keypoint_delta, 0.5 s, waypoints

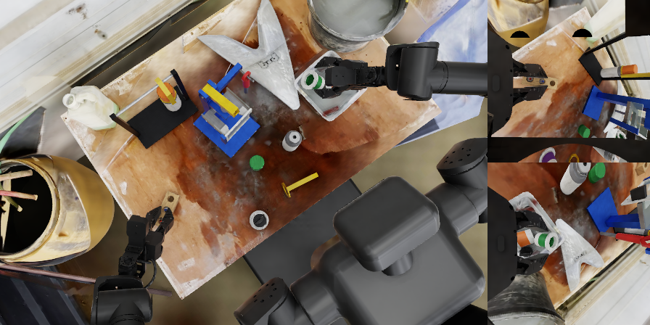R 229 1127 400, -46 86 23, 0 -26 96, 62. L -242 1146 -7, 11 82 57, 98 0 -19, 20. Camera 1210, 0 99 12, 100 0 0

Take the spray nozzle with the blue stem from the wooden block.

R500500500500501496500499505 L500511508496501501505501499
